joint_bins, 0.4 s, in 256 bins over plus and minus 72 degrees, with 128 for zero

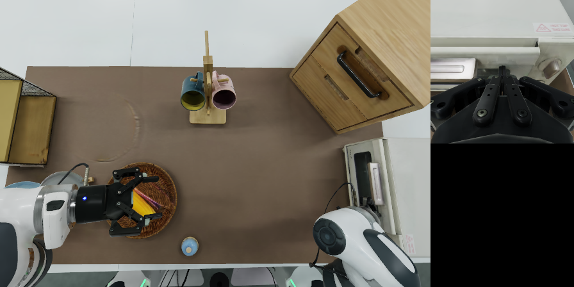R joints 27 -23 -14 -154 -57 98 134, 347 -510 156, -1 -82 -57, -100 1 0, 0. L joints -21 -23 12 -138 -66 111 84, 431 145 303, 5 -90 -42, -89 -23 38, 87. Camera 486 14 758, 16 -1 -99, -1 -100 1

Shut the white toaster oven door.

127 127 127 127 127 128 127 1 128 128 128 128 128 128 128 254
